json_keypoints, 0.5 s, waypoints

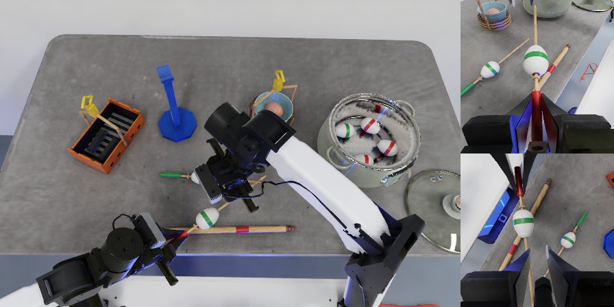R 234 11 206, -9 32 -94, 87 49 8, 21. L 151 96 132, 47 -64 -61, -80 -60 0, 13. Camera -6 -1 852, 45 -1 -89, 1 -100 2
{"right": {"points": [245.3, -27.7, 319.1, 216.4, 0.4, 204.2, 252.1, 20.7, 207.6]}, "left": {"points": [94.2, 172.6, 205.0, 137.6, 86.5, 131.7, 163.8, 105.9, 131.6]}}

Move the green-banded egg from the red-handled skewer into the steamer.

{"right": {"points": [224.5, -2.2, 313.6, 188.8, 13.3, 198.1, 222.9, 37.8, 198.5]}, "left": {"points": [94.2, 172.6, 204.9, 142.6, 90.3, 131.6, 158.7, 102.2, 131.6]}}
